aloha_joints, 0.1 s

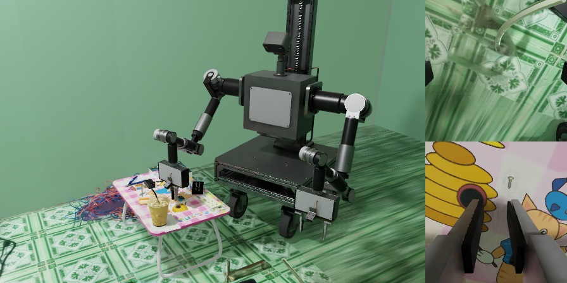R joints 141 -95 -97 -67 3 119 13, 620 -215 43, 0 0 -100, -6 -100 0, 15. L joints -112 -87 103 -112 -9 130 -17, 545 418 71, 4 0 -100, 0 -100 0, 82. Torso joints 0. Base. Camera 1753 859 882, -75 -57 -34, -60 80 0
[-1.958, -1.520, 1.796, -1.948, -0.154, 2.272, -0.300, 1.00, 2.464, -1.661, -1.695, -1.178, 0.045, 2.074, 0.229, 0.18, 0.000, 0.000, 0.000, 0.000]

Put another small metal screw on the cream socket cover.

[-1.958, -1.520, 1.796, -1.948, -0.154, 2.272, -0.300, 1.00, 2.466, -1.653, -1.705, -1.174, 0.056, 2.071, 0.236, 0.17, 0.000, 0.000, 0.000, 0.000]
